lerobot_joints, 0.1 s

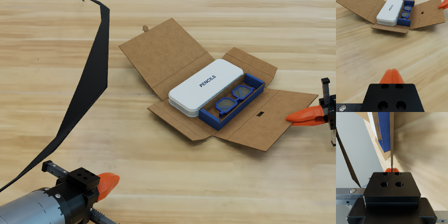R joints -6 137 -70 40 70 -2, 369 -216 54, -1 95 -33, -29 -31 -90, 3. L joints -87 95 -23 -18 46 -43, 186 121 106, 73 -39 -56, -47 -88 0, 0. Camera -62 19 521, 69 4 -72, 4 -100 -1
{"right_j1.pos": -5.9, "right_j2.pos": 136.9, "right_j3.pos": -69.7, "right_j4.pos": 40.2, "right_j5.pos": 69.9, "right_j6.pos": -2.0, "right_grip.pos": 3, "left_j1.pos": -87.3, "left_j2.pos": 94.7, "left_j3.pos": -23.3, "left_j4.pos": -17.9, "left_j5.pos": 46.4, "left_j6.pos": -43.5, "left_grip.pos": 0}

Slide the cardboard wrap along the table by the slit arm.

{"right_j1.pos": -5.9, "right_j2.pos": 136.6, "right_j3.pos": -69.4, "right_j4.pos": 40.2, "right_j5.pos": 69.9, "right_j6.pos": -2.0, "right_grip.pos": 0, "left_j1.pos": -87.3, "left_j2.pos": 94.7, "left_j3.pos": -23.3, "left_j4.pos": -17.9, "left_j5.pos": 46.4, "left_j6.pos": -43.5, "left_grip.pos": 0}
